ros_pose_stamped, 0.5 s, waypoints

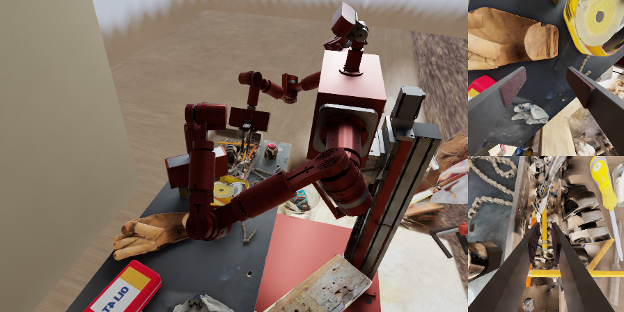R 336 -101 42, 1 57 -82, 100 0 1, 16. L 366 319 157, -1 0 -100, -82 -57 1, 59. Camera 86 934 865, 21 -75 -63, -96 -27 -1
right_pose: {position: {x: 0.3359, y: -0.1013, z: 0.0422}, orientation: {x: -0.674, y: -0.676, z: -0.214, w: 0.208}}
right_gripper: {position: 0.0162}
left_pose: {position: {x: 0.3661, y: 0.3186, z: 0.1572}, orientation: {x: 0.887, y: -0.461, z: -0.006, w: 0.002}}
left_gripper: {position: 0.0591}

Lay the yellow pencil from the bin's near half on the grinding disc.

right_pose: {position: {x: 0.3370, y: -0.0995, z: 0.0284}, orientation: {x: -0.671, y: -0.679, z: -0.213, w: 0.208}}
right_gripper: {position: 0.0149}
left_pose: {position: {x: 0.3662, y: 0.3188, z: 0.1572}, orientation: {x: 0.887, y: -0.461, z: -0.007, w: 0.002}}
left_gripper: {position: 0.0596}
